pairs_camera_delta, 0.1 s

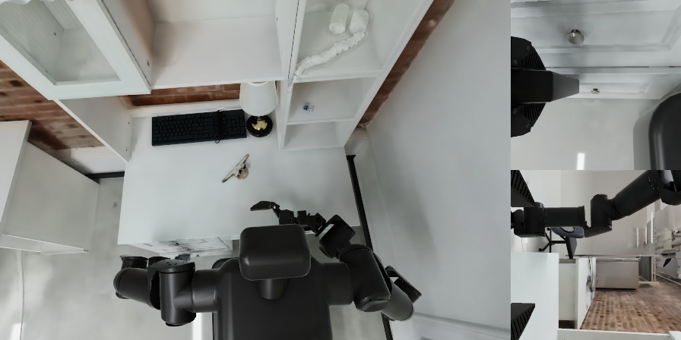R -31 203 1046, -100 8 2, -7 -93 36, 108. L -399 496 1498, -7 8 99, 7 99 -8, 33. Camera 1199, -2 -36 -93

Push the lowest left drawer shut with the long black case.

R: rotation rx=-0.1 ry=+0.0 rz=+0.0 | L: position x=-5 y=-15 z=+4 rotation rx=+1.1 ry=-0.5 rz=+0.4 grip=-14
